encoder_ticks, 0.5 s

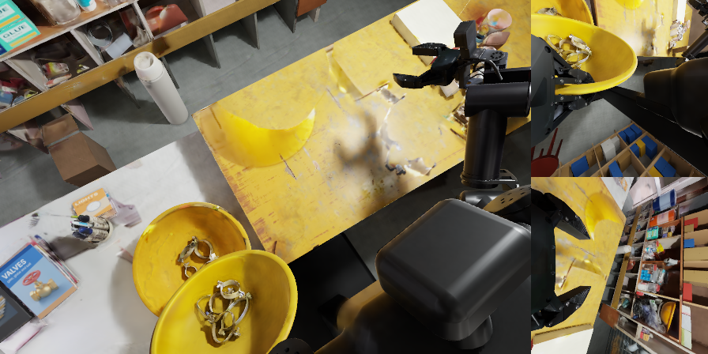R joints -5 -21 -33 -116 20 53 75, 481 -452 363, 76 30 -58, 37 -93 2, 103. L joints -32 145 -85 -130 27 -50 -57, 15 340 429, -27 -59 -76, -96 24 16, 18. Camera 199 179 1153, 22 -14 -97, -51 -86 0
1989,1810,1670,732,2277,2650,2903,103,1685,3701,1083,570,2355,1479,1395,18

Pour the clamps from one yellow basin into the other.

1989,1810,1670,732,2277,2650,2903,103,1798,3741,1149,529,2540,1555,1342,0
